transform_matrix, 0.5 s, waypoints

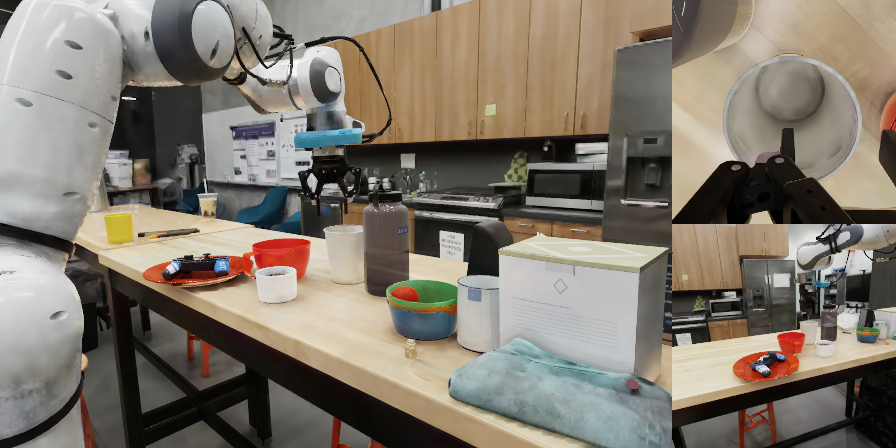R 657 28 158, 0 -3 -100, -43 90 -3, 56. Camera -180 -481 282, 85 51 -15, 51 -86 -4
matrix: -0.903 -0.430 -0.001 0.657 -0.429 0.903 -0.032 0.028 0.015 -0.029 -0.999 0.158; gripper: 0.056

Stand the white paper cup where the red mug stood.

matrix: -0.907 -0.420 -0.009 0.672 -0.420 0.907 -0.004 0.009 0.010 0.000 -1.000 0.158; gripper: 0.057
